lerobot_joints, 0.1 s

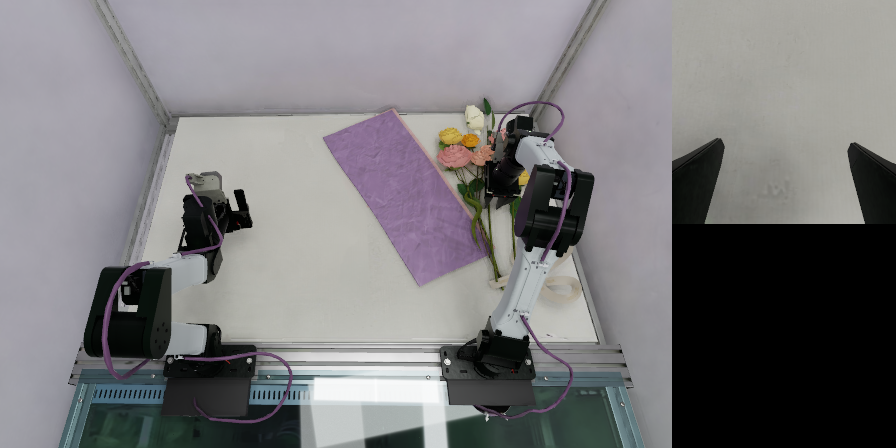R joints -12 127 96 -50 -1 -5, 416 -392 19, 17 -1 -98, 12 99 1, 27. L joints -2 78 20 36 -3 -6, 361 299 90, 93 2 -37, 5 -100 8, 87. Camera -172 7 950, 49 2 -87, 1 -100 -2
{"right_j1.pos": -11.7, "right_j2.pos": 126.6, "right_j3.pos": 96.1, "right_j4.pos": -49.9, "right_j5.pos": -1.4, "right_j6.pos": -4.8, "right_grip.pos": 31, "left_j1.pos": -1.8, "left_j2.pos": 78.4, "left_j3.pos": 20.5, "left_j4.pos": 35.9, "left_j5.pos": -2.7, "left_j6.pos": -6.3, "left_grip.pos": 100}

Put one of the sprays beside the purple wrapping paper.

{"right_j1.pos": -11.5, "right_j2.pos": 128.1, "right_j3.pos": 95.5, "right_j4.pos": -48.4, "right_j5.pos": -0.6, "right_j6.pos": -4.8, "right_grip.pos": 28, "left_j1.pos": -1.8, "left_j2.pos": 78.4, "left_j3.pos": 20.5, "left_j4.pos": 35.9, "left_j5.pos": -2.7, "left_j6.pos": -6.3, "left_grip.pos": 100}
